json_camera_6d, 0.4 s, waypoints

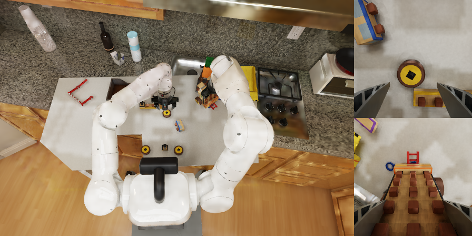R 179 -145 1064, 0 16 99, -81 59 -10, 78. L -66 -57 1172, -3 48 88, -100 2 -4, 66. Camera 1085, 2 -48 -88
{"right": {"position": [0.179, -0.145, 1.064], "rotation": [0.593, 0.795, -0.126, -0.805, 0.585, -0.096], "gripper": 0.078}, "left": {"position": [-0.066, -0.057, 1.172], "rotation": [0.035, 0.877, -0.479, -0.999, 0.017, -0.040], "gripper": 0.066}}

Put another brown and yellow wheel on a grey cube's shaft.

{"right": {"position": [0.179, -0.145, 1.064], "rotation": [0.593, 0.795, -0.126, -0.805, 0.585, -0.097], "gripper": 0.036}, "left": {"position": [-0.066, -0.057, 1.172], "rotation": [0.040, 0.877, -0.480, -0.999, 0.023, -0.041], "gripper": 0.076}}
